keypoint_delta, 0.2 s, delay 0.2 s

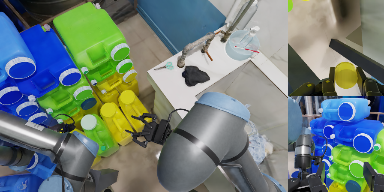R -72 760 156, -92 17 36, 36 0 93, 58. L -310 1041 74, 68 71 -17, 73 -65 22, 33. Camera 877, -2 94 35, 100 2 0

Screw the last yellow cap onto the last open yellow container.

R500500500502500504498500496 L474580450409576526457519525
